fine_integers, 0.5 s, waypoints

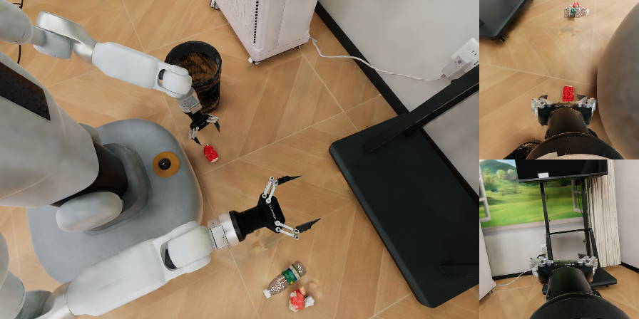R 502 -328 509, 100 -9 1, -9 -99 -11, 101. L 383 93 117, 14 -40 -91, -97 -22 -5, 97. Camera 309 -348 1049, 15 30 -94, 90 -44 0
50163,-32850,50875,-21852,2247,-22253,10140,38289,9288,11734,22239,-18014,5428,9690

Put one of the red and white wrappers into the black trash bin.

50163,-32850,50874,-21852,2247,-22253,10140,36300,9615,8085,21494,-18896,4027,9562
